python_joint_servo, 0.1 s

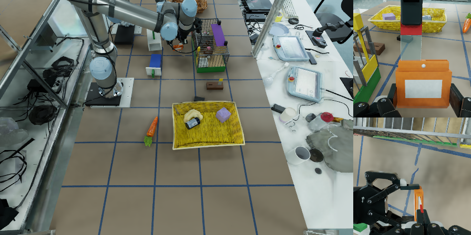R joints 93 -87 109 -108 -67 -13, 458 -109 216, -9 40 -91, 23 -88 -41, 3. L joints -102 -122 -132 27 35 41, 433 -73 132, 22 -88 -42, -97 -25 0, 66. Camera 428 -1120 979, 0 50 -87, 100 0 0
right.servo_j([1.618, -1.512, 1.896, -1.890, -1.162, -0.228])
right.gripper.move(0.003)
left.servo_j([-1.780, -2.137, -2.297, 0.474, 0.616, 0.718])
left.gripper.move(0.066)

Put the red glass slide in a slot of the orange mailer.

right.servo_j([1.642, -1.478, 1.938, -1.974, -1.161, -0.199])
right.gripper.move(0.000)
left.gripper.move(0.026)
